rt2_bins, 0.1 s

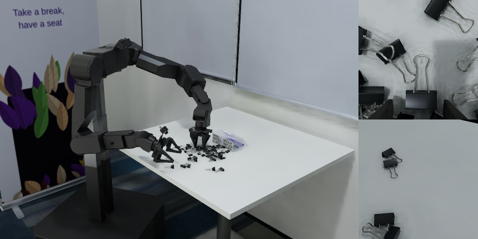R 447 -230 69, 94 0 -34, 0 -100 0, 99. L 488 3 20, -1 -15 -99, -99 12 -1, 40. Camera 987 -1670 802, -32 88 -34, 94 34 0

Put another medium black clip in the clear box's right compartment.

0 128 128 128 128 128 128 2 127 128 128 128 128 128 151
